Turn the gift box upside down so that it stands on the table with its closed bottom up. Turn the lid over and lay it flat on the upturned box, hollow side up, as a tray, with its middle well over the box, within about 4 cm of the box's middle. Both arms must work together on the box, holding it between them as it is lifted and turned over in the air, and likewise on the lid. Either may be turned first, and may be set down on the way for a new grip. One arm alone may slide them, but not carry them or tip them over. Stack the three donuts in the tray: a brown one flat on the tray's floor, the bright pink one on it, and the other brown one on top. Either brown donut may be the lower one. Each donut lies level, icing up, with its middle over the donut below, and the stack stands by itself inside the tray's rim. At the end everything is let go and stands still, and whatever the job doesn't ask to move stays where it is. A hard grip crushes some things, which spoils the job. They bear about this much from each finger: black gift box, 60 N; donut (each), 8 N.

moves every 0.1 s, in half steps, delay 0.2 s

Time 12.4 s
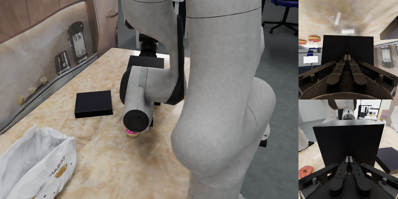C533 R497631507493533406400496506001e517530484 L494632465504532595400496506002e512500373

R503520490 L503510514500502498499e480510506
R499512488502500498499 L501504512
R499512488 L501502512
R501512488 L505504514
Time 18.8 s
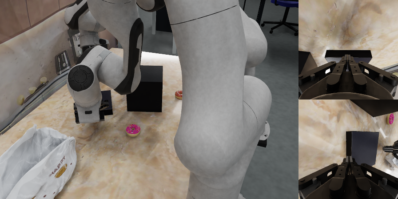C533 R437646504510581442514441420001e508535472 L446646453489577563401500483002e500507378

R499528490 L495528512
R501522486 L495522516
R499510488 L497508514
R499502490 L497504510
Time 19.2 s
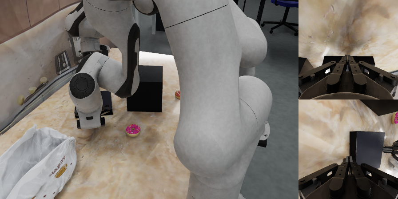C533 R438652502510581442514441420001e507537472 L445652455490577563401500483002e497511381

R499498492 L497498508
R501498490 L497500508
R501498490 L499500508
R501500488 L499500510
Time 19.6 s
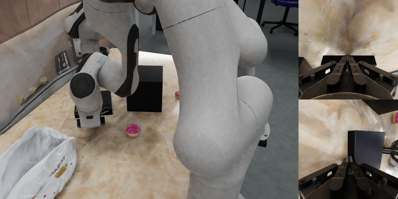C533 R438653501510581442514441420001e507537471 L445653457489577563401500483002e496512382

R503500484498500498499 L499498514502500500499
R502500482 L499498516
R502496482 L499494516
R502494482 L499492516
